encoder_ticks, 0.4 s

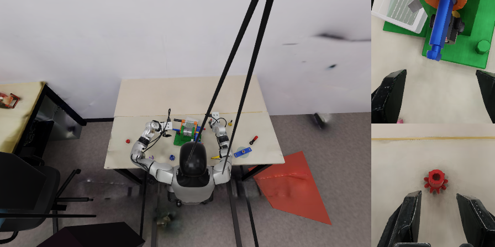R joints -53 -27 13 24 49 56 -21, 440 -157 50, 70 4 -71, 5 -100 0, 33. L joints -55 72 -37 0 -24 20 -68, 322 146 128, 22 -57 -79, -97 -6 -22, 64. Camera -179 24 1119, 49 2 -87, 1 -100 -1
1443,1740,2199,2324,2609,2685,1806,33,1426,2865,1627,2050,1772,2276,1270,64

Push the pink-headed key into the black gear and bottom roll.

1442,1740,2197,2321,2608,2685,1804,32,1563,2953,1729,1992,1639,2377,1446,27
